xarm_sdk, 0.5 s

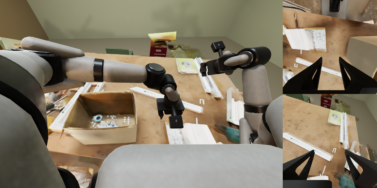R 553 -309 345, 75 -13 -65, 2 -98 21, 89. L 329 -60 234, -6 -1 -100, -2 100 -1, 49. Base. Camera 62 58 659, 70 0 -72, 0 -100 0
right.set_servo_cartesian([552.8, -309.4, 344.7, 162.2, -47.0, 14.2])
right.set_gripper_position(842)
left.set_servo_cartesian([328.5, -59.5, 233.9, -179.7, -3.6, -178.7])
left.set_gripper_position(461)
base.move(0.0, 0.0, 0.0)

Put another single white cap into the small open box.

right.set_servo_cartesian([552.8, -309.4, 344.5, 162.3, -47.1, 14.2])
left.set_servo_cartesian([351.4, 7.6, 259.8, -180.7, -3.6, -179.0])
left.set_gripper_position(475)
